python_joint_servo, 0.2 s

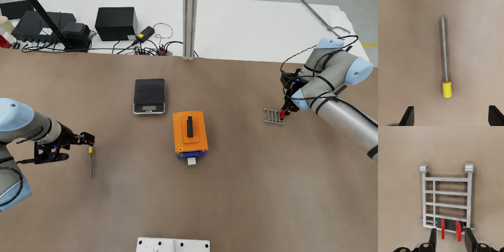R joints 66 -45 41 -88 143 -68, 657 -508 40, -37 7 -93, 92 -10 -37, 38. L joints -43 -98 -106 -105 -113 110, 428 393 76, 4 1 -100, -20 98 0, 88. Camera 255 -28 725, 40 -1 -92, 4 -100 3
right.servo_j([1.151, -0.788, 0.721, -1.531, 2.496, -1.182])
right.gripper.move(0.038)
left.servo_j([-0.747, -1.716, -1.851, -1.827, -1.980, 1.912])
left.gripper.move(0.088)

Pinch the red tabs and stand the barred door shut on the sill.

right.servo_j([1.137, -0.791, 0.701, -1.490, 2.497, -1.160])
